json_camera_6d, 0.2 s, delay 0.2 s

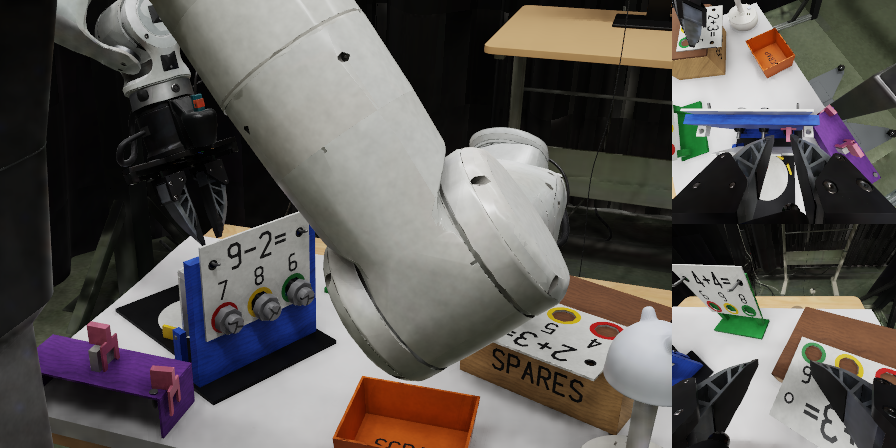R 178 71 996, 10 38 92, 97 17 -17, 65. L -156 8 1001, 30 95 10, -73 29 -61, 21. Camera 611, 0 -91 -42
{"right": {"position": [0.178, 0.071, 0.996], "rotation": [0.216, -0.911, 0.351, 0.972, 0.165, -0.170], "gripper": 0.065}, "left": {"position": [-0.156, 0.008, 1.001], "rotation": [0.611, -0.109, -0.784, -0.735, 0.292, -0.612], "gripper": 0.021}}

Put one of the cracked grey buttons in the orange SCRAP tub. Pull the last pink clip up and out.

{"right": {"position": [0.136, 0.083, 0.991], "rotation": [0.092, -0.937, 0.337, 0.995, 0.095, -0.008], "gripper": 0.060}, "left": {"position": [-0.161, 0.014, 0.993], "rotation": [0.603, -0.139, -0.785, -0.735, 0.285, -0.615], "gripper": 0.020}}
